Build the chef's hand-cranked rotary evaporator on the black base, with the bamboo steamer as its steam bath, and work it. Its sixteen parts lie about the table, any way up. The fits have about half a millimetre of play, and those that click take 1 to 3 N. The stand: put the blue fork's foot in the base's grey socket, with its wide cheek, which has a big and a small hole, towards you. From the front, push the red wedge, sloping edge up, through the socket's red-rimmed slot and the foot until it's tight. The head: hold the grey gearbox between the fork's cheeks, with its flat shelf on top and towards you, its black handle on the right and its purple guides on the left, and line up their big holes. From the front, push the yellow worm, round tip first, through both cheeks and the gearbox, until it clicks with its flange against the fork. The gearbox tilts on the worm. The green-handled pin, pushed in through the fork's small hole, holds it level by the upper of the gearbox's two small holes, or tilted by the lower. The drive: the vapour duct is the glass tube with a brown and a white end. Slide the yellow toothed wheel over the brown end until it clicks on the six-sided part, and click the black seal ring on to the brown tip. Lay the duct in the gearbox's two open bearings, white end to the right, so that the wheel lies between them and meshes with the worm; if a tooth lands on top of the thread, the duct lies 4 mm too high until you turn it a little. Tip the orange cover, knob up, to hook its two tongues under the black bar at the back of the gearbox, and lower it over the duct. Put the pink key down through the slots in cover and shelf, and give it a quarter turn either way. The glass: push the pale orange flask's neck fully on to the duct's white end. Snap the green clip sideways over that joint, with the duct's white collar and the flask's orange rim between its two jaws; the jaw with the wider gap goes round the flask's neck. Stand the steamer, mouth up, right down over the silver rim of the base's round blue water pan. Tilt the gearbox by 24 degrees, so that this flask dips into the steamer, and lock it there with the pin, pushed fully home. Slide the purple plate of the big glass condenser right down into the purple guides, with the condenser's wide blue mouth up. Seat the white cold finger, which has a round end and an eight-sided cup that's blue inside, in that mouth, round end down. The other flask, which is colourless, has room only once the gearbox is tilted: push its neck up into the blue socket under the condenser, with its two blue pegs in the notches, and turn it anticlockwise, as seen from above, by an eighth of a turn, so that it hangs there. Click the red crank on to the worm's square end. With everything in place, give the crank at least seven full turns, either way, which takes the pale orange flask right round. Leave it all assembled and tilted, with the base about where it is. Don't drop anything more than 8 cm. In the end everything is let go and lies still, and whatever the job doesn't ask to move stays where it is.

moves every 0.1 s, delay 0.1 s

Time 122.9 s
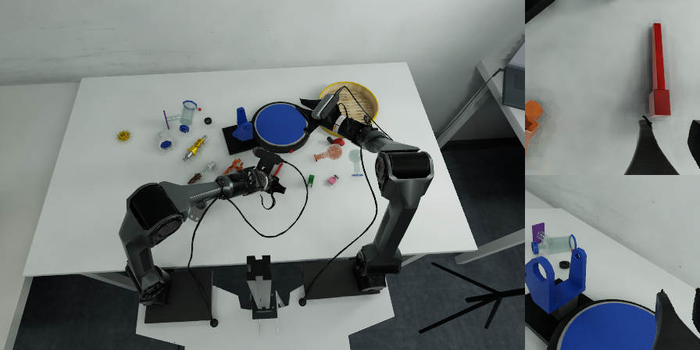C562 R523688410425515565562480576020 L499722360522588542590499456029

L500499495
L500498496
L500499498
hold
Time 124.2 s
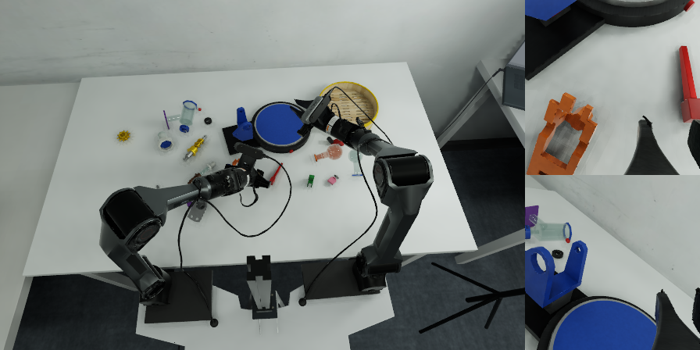C562 R518687408431520569560462571020 L487714366531578555590496456029

R489497487506503485500 L483480523511505487500
R490498485505502484500 L486480524511507487500
R490499482505502483500 L486479528511508486500
R492499484504502485500 L488480526511507488500
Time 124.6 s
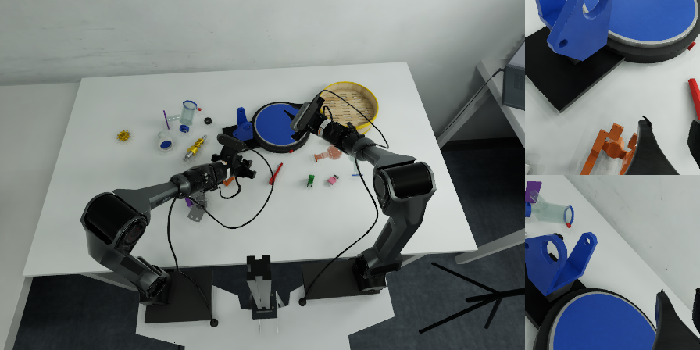C562 R515686403436526573553447566020 L480708374545566561585490449029

R491501479504501484500 L483478524511507487500
R491502475503500482500 L479477522512510487500
R493502479502500485500 L483481516510509490500
R493504475502499483500 L482481513509510490500
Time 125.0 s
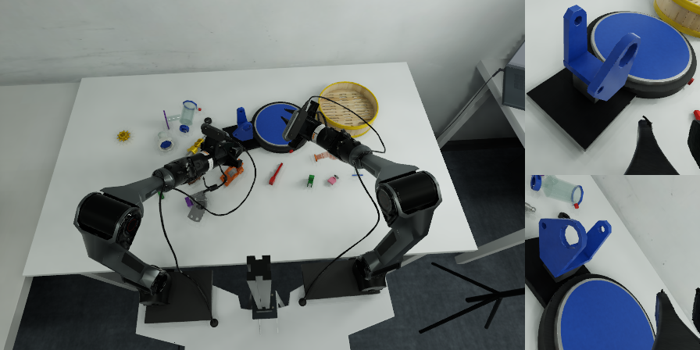C562 R511686397441533574542434563020 L472701382556551565580486442029

R493506469501498481500 L480481511509510488500
R495509462501496477500 L480483515508511487500
R495511458500495476500 L484486519507512487500
R497514459499494477500 L490491521505512489500
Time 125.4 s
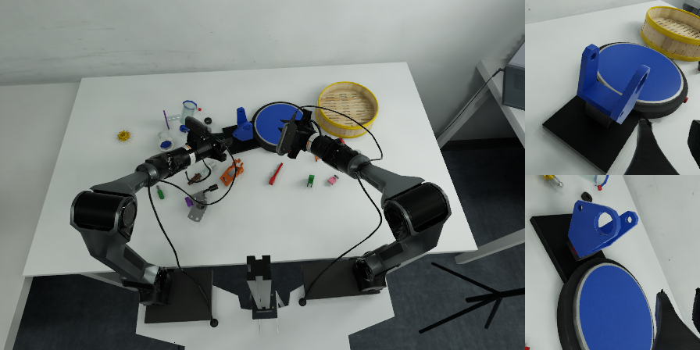C562 R509688386447544573524425562020 L466696387568538563572483433029

R499516460498493477500 L493494521503512490500
R502517474497494477500 L493498517501510492500
R503518487497495476500 L493500514500509493500
R504518499496495476500 L495500509500506495500
